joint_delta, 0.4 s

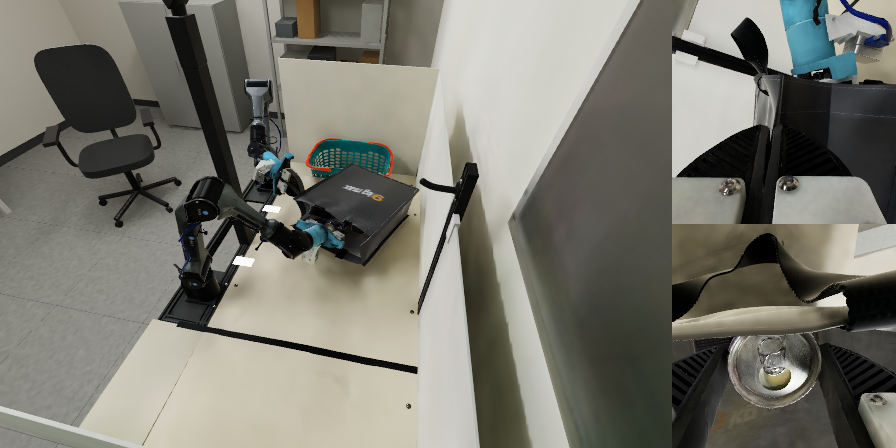R joints 12 103 -51 89 49 57, 339 -17 94, 23 84 -50, -94 33 12, 58. L joints -77 66 -21 -61 -44 114, 224 20 206, 79 -59 -18, -34 -17 -93, 0. Camera 500 -743 839, -14 70 -70, 98 20 0

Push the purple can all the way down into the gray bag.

R544446399311462783493 L597392478505620514499
